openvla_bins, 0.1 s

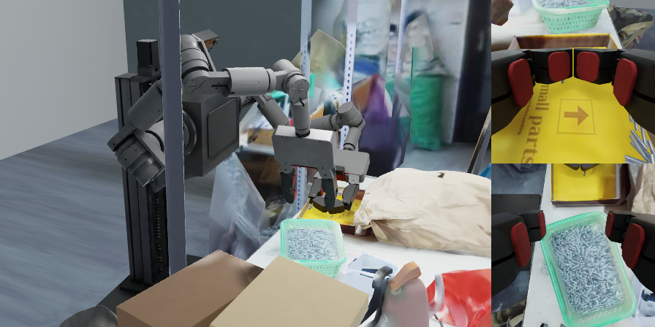R 205 113 1827, 16 70 70, 93 13 -34, 106. L 282 170 2019, -36 72 -59, -91 -12 41, 1. Base. Head 0 30. Camera 884, 0 -94 -34

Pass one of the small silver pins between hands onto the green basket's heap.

128 128 128 128 128 128 255 128 128 129 129 129 128 0 128 128 128 128 128
